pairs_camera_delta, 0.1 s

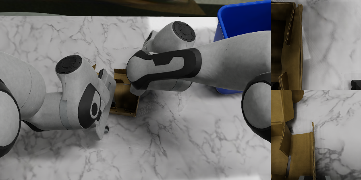R 3 -56 1058, -43 34 83, 25 -85 47, 2. L -83 82 1005, 28 51 81, -19 86 -48, 76. Camera 958, 0 -43 -90

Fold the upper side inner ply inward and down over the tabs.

R: position x=-1 y=-1 z=-2 rotation rx=-0.1 ry=+0.0 rz=-0.1 grip=-2 | L: position x=+0 y=+2 z=+3 rotation rx=-0.1 ry=-0.1 rz=-0.1 grip=+2
